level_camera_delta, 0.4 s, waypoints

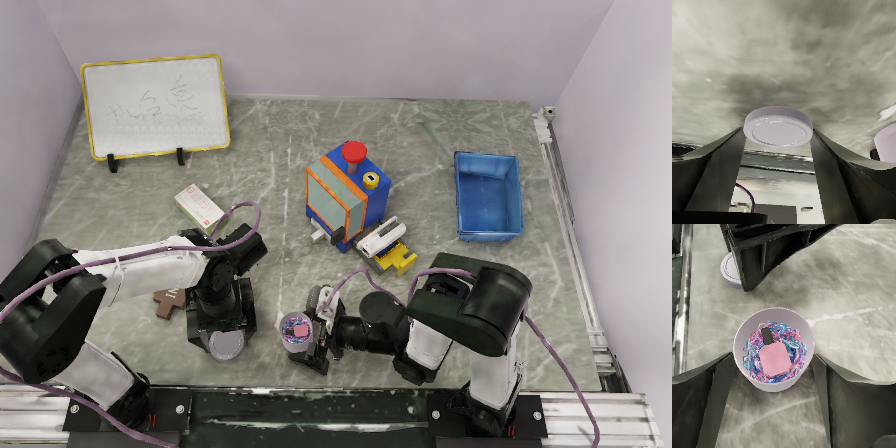R -33 916 313, -94 28 20, 21 0 98, 76. L -168 920 304, -2 100 -3, 98 2 19, 64. Camera 938, 3 86 52, 100 -4 0

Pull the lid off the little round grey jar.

R501501499500500500501 L505506506503501497512
